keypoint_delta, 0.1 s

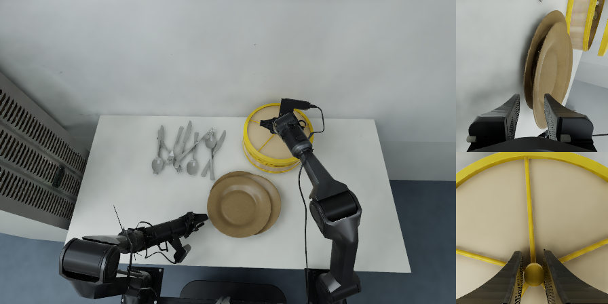R 170 838 502, 9 86 50, 98 1 -18, 15. L -106 926 184, 77 52 36, 42 -85 32, 31. Camera 990, -2 90 43, 100 2 0

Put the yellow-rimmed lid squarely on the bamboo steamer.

R500504503515500497485500502 L500500500498504498502496501
